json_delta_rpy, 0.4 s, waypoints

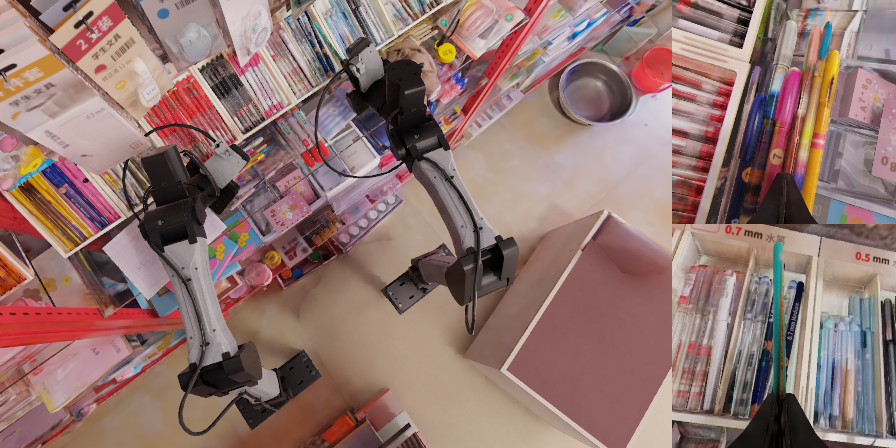R 440 -299 95, 97 1 -26, 6 -98 18, 5. L 425 20 34, 40 -53 -75, -92 -26 -31, 0. Camera 62 7 802, 18 -13 -98, -59 -81 0

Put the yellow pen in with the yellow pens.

{"right": {"position": {"x": 50.3, "y": -57.4, "z": 20.8}, "rotation": {"roll": 3.2, "pitch": -5.0, "yaw": -9.0}, "grip": 0.00}, "left": {"position": {"x": -5.5, "y": -5.5, "z": -3.2}, "rotation": {"roll": -0.1, "pitch": 1.6, "yaw": -1.4}}}
